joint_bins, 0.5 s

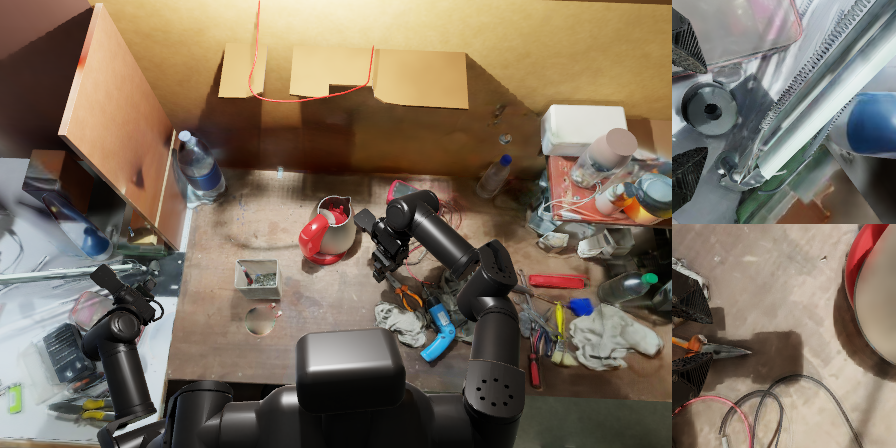R joints -57 -21 67 -63 -92 87 -34, 389 -155 74, -12 -6 -99, 58 -81 -3, 28. L joints 8 31 25 -91 70 52 44, 366 568 63, 35 35 -87, 71 -70 0, 68. Camera 39 19 1462, 34 -2 -94, -4 -100 1

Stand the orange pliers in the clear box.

118 134 156 143 141 113 159 79 128 128 128 128 128 128 128 183
